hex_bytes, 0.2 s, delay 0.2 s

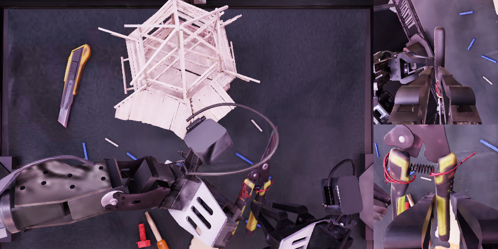R 119 525 -126, -54 76 36, 82 58 2, 13. L 67 488 -126, 75 62 -24, -52 76 38, 6. Camera 698, -1 100 2, 100 1 0

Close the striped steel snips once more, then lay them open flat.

800800800800800800FFF7C98057C4800800800E4D
